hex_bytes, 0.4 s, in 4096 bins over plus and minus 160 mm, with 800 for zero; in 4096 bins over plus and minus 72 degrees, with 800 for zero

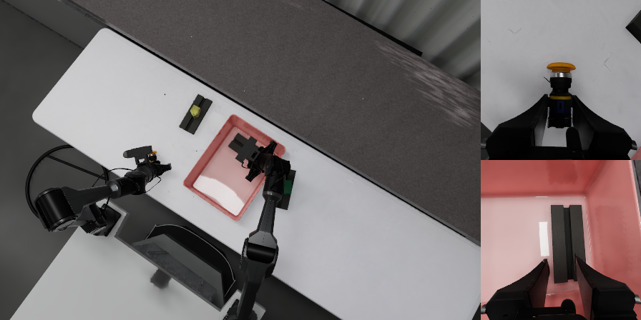R 46 1229 245, -27 90 34, 57 -13 81, 35. L -326 1274 226, -1 91 42, 98 -8 19, 30. Camera 1303, 0 98 19, 100 0 0

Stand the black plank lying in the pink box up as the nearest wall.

8007E380E80E7FA7FFA907F97FC8038047FE7FED76
